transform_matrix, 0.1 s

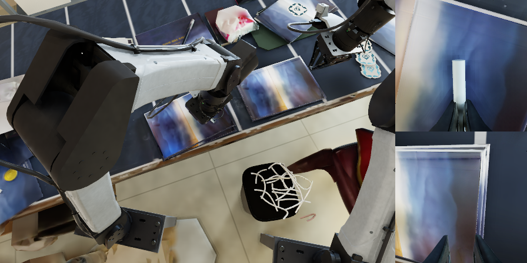R 480 -201 53, -3 30 -95, 47 -84 -28, 22. L 322 79 22, 16 24 -96, 79 -61 -2, 8. Camera 58 1 562, 34 15 -93, 17 -98 -9
right matrix: 0.881 0.471 -0.030 0.480 0.458 -0.836 0.303 -0.201 0.118 -0.281 -0.952 0.053; gripper: 0.022
left matrix: 0.588 0.794 0.156 0.322 0.758 -0.608 0.238 0.079 0.284 -0.022 -0.959 0.022; gripper: 0.008

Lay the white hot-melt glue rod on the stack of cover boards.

right matrix: 0.881 0.472 -0.030 0.480 0.458 -0.836 0.301 -0.201 0.117 -0.279 -0.953 0.053; gripper: 0.021
left matrix: 0.593 0.789 0.159 0.324 0.755 -0.614 0.229 0.076 0.278 -0.016 -0.960 0.032; gripper: 0.002
